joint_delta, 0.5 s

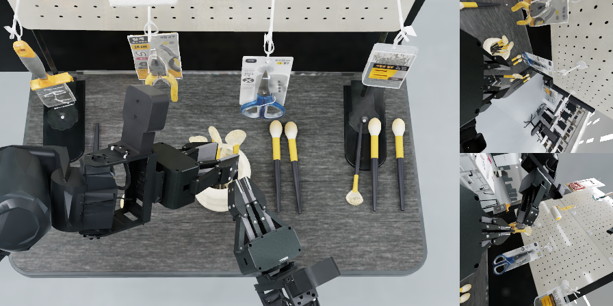R joints -1 -22 48 -91 -30 -34 -12, 452 -9 252, 87 43 25, 50 -81 -30, 7. L joints -35 41 -38 -115 97 49 29, 474 23 311, 50 -66 -56, -56 -74 38, 36. Camera 132 -9 1143, 39 2 -92, 5 -100 0

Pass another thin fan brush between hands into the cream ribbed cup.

R499501500500500499501493 L498475483526466494485501
